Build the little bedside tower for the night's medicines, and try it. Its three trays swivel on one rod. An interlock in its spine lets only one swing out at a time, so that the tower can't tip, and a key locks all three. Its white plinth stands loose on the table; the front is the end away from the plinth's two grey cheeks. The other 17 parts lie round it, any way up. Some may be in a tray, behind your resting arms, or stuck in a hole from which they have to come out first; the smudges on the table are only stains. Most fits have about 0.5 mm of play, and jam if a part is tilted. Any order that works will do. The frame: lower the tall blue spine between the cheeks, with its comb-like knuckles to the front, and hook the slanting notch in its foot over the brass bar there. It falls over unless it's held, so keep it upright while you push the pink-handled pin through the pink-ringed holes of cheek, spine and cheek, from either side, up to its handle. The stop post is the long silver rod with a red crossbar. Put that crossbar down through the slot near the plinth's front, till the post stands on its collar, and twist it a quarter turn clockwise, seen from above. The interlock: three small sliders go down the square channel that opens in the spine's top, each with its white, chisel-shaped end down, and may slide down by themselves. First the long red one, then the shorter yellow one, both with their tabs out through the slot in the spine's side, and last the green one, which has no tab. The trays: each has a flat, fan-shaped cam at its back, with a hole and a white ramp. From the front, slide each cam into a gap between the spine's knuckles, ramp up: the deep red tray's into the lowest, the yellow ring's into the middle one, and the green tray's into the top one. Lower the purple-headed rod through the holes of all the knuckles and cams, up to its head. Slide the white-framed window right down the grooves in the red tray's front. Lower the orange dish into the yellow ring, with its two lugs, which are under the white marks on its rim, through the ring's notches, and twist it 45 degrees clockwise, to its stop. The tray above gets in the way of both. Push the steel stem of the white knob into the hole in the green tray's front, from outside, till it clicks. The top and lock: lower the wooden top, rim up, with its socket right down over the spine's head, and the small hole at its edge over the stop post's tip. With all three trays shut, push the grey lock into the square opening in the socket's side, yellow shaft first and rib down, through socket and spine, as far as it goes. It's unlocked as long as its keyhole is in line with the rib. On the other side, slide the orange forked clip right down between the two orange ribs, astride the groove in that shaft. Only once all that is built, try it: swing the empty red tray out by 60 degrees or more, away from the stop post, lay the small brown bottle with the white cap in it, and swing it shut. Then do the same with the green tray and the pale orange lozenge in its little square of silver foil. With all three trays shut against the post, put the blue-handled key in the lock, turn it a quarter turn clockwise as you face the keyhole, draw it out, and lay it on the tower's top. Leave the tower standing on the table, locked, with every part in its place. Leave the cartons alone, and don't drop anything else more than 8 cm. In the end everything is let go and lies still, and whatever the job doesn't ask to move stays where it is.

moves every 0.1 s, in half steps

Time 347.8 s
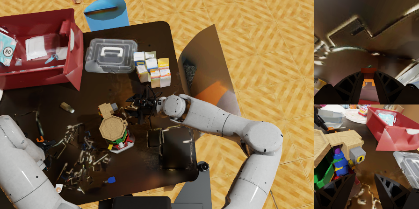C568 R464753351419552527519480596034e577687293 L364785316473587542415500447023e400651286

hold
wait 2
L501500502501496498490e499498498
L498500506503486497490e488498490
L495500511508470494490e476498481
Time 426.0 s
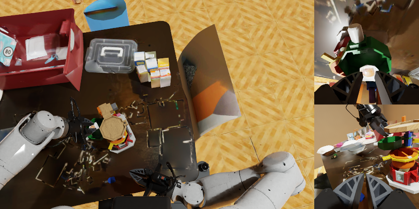C568 R471760281409519537541522589004e594703273 L431757328545585526450499587028e367682241

L509516498496500499490
L507514498495500496490
L507514498
L504512499
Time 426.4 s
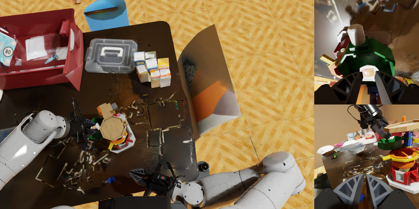C568 R471760281409519537541522589004e594703273 L432760328546585525450502587028e368683243

L504512499
L502512499
L502512499
L502510499
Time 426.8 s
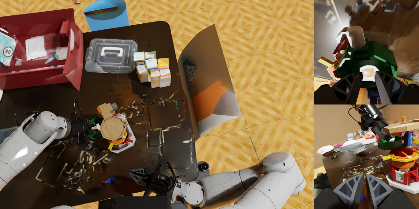C568 R471760281409519537541522589004e594703273 L432762328546585524450502587028e368683243

L502508499
L502508499
L502508499
L502510499
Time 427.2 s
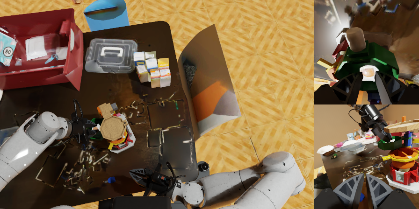C568 R471760281409519537541522589004e594703273 L432763328546585524450502587028e368683244

L501510498
L501510498
L500508500
L502508501
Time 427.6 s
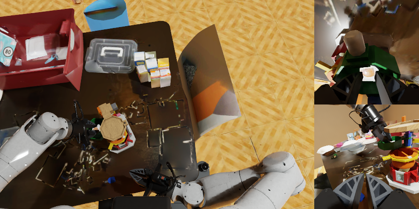C568 R471760281409519537541522589004e594703273 L432765328546585524450502587028e368684244

L502506499
L502508499
L502508499
L501506498
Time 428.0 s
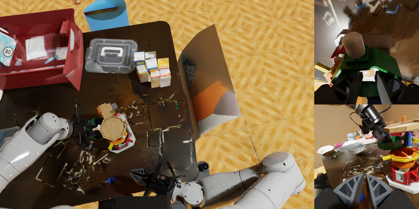C568 R471760281409519537541522589004e594703273 L432766328546585524450502587028e368684244

hold
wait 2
L502502499498498499514
L502500501500498500511
L502500501500500500508
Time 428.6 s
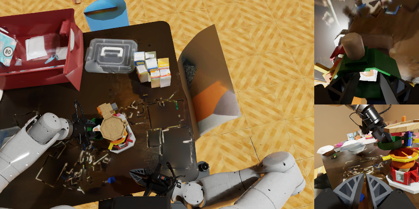C568 R471760281409519537541522589004e594703273 L432766328546585525449502586038e368684244

hold
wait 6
L501498498e501500498
L497492497e500500494
L493486494e498500487
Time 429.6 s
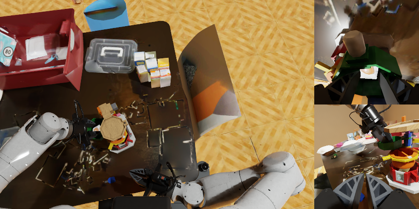C568 R471760281409519537541522589004e594703273 L432765328546585524450502587038e368684244

L488480492499498498500e497498482
L484478489e496496478
L482478489e496492478
L483478487e497492480
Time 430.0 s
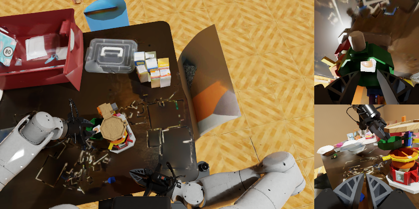C568 R471760281409519537541522589004e594703273 L429760327547585524449503586038e367683240

L484478489499500504500e497490482
L486484490e498492487
L493490494e498496491
L495498495e500498494
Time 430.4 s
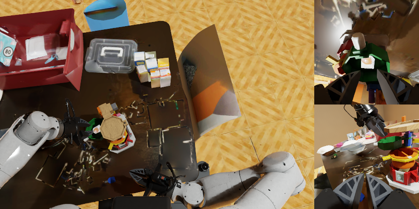C568 R471760281409519537541522589004e594703273 L427756326546585524449503586038e367681238

L499502496
hold
hold
hold
L494498507502502499500e500500500
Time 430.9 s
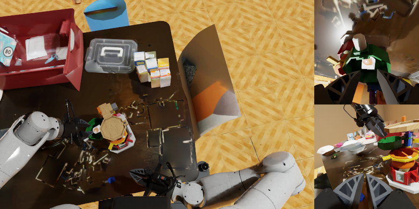C568 R471760281409519537541522589004e594703273 L427757326546585524450503586038e367682238

L483496524507504491500e501506504
L463496543510506486500e502512509
L450498544511506484500e502518509
L448500535510506488500e502516509
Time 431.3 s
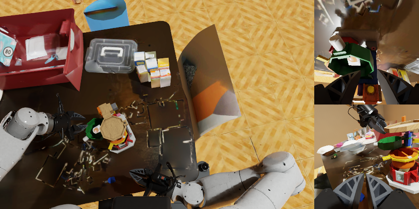C568 R471760281409519537541522589004e594703273 L420755333556578528455501589038e367684239

L459506520506504493500e501512504
L481506507e501506502
L496502501
hold
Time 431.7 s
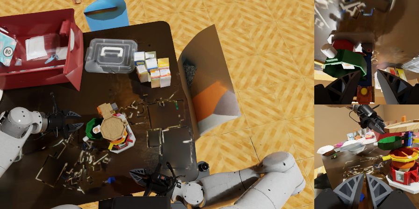C568 R471760281409519537541522589004e594703273 L417756335558577528456500590038e368685240

hold
hold
hold
L503506503500500500468
L509512505500500500468
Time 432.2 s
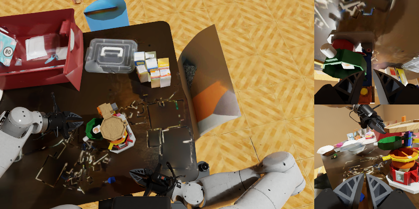C568 R471760281409519537541522589004e594703273 L417756335558577528456500590015e368685240

L510516507500500500483
L511516505
L513520506
L514524508
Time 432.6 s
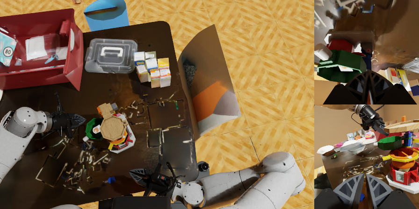C568 R471760281409519537541522589004e594703273 L420759336558577528456499590003e368688242

L511518505
L511516505
L512520508
L511518505
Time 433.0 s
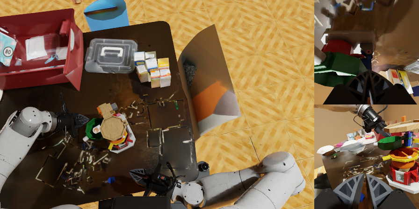C568 R471760281409519537541522589004e594703273 L422763338558577528456500590003e369690243

L509510490501494498500
L504504478501490498500
L504504466500490500500
L505504466500490500500
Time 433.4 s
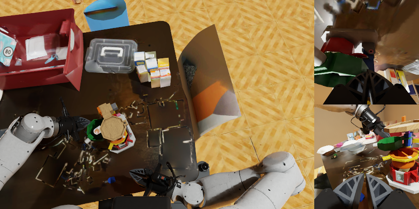C568 R471760281409519537541522589004e594703273 L424763334556575534450499587003e368686240

L506506464498490499500
L505506468498490499500
L508504471500494500500
L514504473501496498500
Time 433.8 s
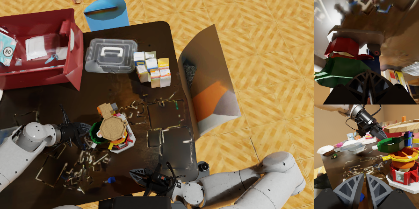C568 R471760281409519537541522589004e594703273 L426763329555575537445499583003e367680236

L518504474501496498500
L518504474501494498500
L518502474
L518502474501496498500
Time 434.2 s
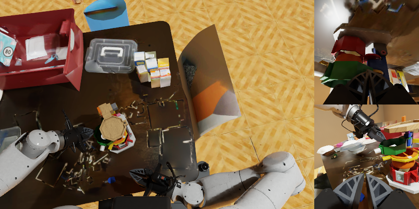C568 R471760281409519537541522589004e594703273 L430763325555574540442499581003e367675234

L517500476
L512502480499498498500
L512502489501496498500
L515502492
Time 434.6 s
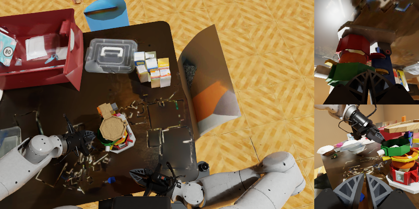C568 R471760281409519537541522589004e594703273 L432764322554573542440499580003e367673233

L520502489501498498500
L515502492
L515500492500498500500
L512500493500496500500
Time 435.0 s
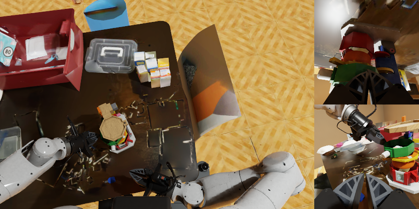C568 R471760281409519537541522589004e594703273 L436764320554572543438499579003e367673233

L512500493
L510502494
L510502494501498498500
L510502494
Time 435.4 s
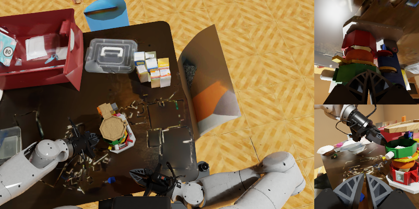C568 R471760281409519537541522589004e594703273 L438764319554572544437499578003e367673233

L508502494
L507500496
L507500496498498499500
L507500496
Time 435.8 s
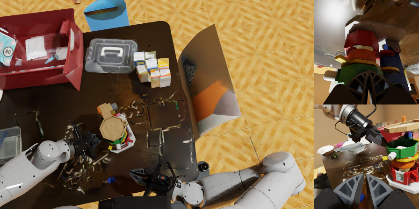C568 R471760281409519537541522589004e594703273 L439764319553572544437499577003e367673233

L509500498501498498500
L509500498
L509502496
L507502496
